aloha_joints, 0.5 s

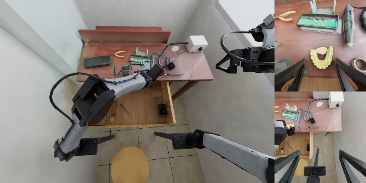R joints -14 76 99 -85 -5 -12, 268 -360 318, 48 -3 -88, -2 -100 2, 98. L joints -51 140 105 -26 -38 -39, 430 -61 20, 72 8 -69, 1 -100 -10, 76. Camera 70 5 574, 39 -5 -92, -5 -100 3
[-0.897, 2.438, 1.834, -0.452, -0.655, -0.689, 0.78, -0.238, 1.325, 1.731, -1.482, -0.089, -0.205, 1.00]

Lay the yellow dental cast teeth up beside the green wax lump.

[-0.992, 2.322, 1.960, -0.659, -0.719, -0.811, 0.78, -0.238, 1.325, 1.731, -1.482, -0.089, -0.205, 1.00]
